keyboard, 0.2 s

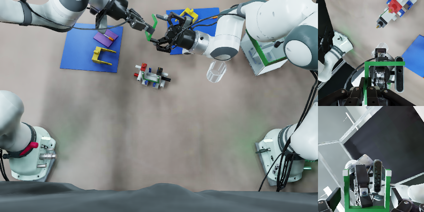R -19 852 563, -91 -41 8, -38 73 -57, 87. L -28 827 539, 78 59 -23, -18 55 82, 7. Camera 1146, 1 96 29, 100 -1 0

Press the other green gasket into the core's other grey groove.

L> x7
